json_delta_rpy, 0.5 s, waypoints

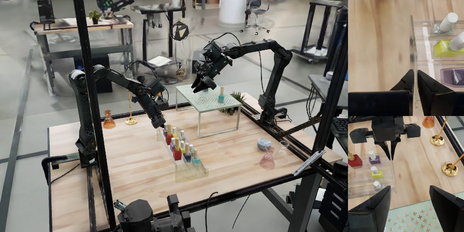R 83 -72 243, 16 69 -71, 97 -23 -1, 45. L 69 98 84, -5 -49 -87, -100 8 1, 4. Camera -1062 483 789, 82 -32 -48, -37 -93 0

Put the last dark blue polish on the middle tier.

{"right": {"position": {"x": 132.1, "y": -154.8, "z": 29.8}, "rotation": {"roll": -0.6, "pitch": -0.5, "yaw": 14.9}, "grip": 0.58}, "left": {"rotation": {"roll": -0.1, "pitch": -0.1, "yaw": -0.1}, "grip": 0.00}}
